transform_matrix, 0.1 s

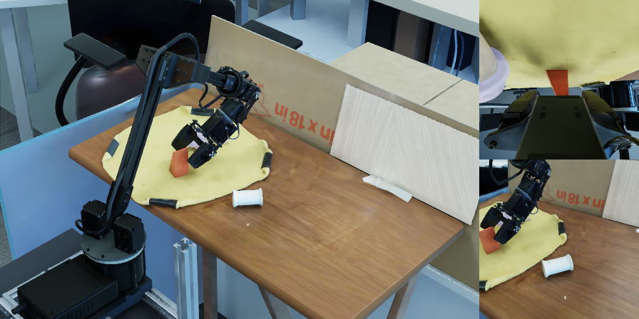R 254 114 41, -80 19 -57, -25 -97 1, 55. Camera -528 -784 861, 58 57 -57, 70 -71 0
matrix: 0.551 -0.247 -0.797 0.254 -0.152 -0.969 0.195 0.114 -0.821 0.014 -0.571 0.041; gripper: 0.055

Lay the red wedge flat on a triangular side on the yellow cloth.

matrix: 0.550 -0.266 -0.792 0.254 -0.160 -0.964 0.212 0.112 -0.820 0.010 -0.573 0.042; gripper: 0.056
